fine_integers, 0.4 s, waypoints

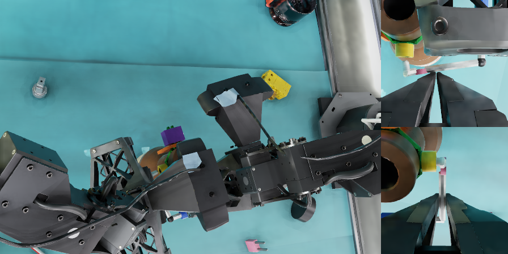R -79 -66 140, 2 -1 -100, 26 -97 1, 4. L -85 28 131, 14 -55 -83, -97 -26 1, 0. Camera -114 199 696, 19 -38 -90, -9 -92 37
-7911,-6560,14016,31046,4051,217,372,-8500,2845,13115,21383,-16366,6499,0

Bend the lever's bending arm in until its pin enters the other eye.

-7904,-6588,14023,31034,4049,219,0,-8157,2215,13270,21330,-16304,6543,0
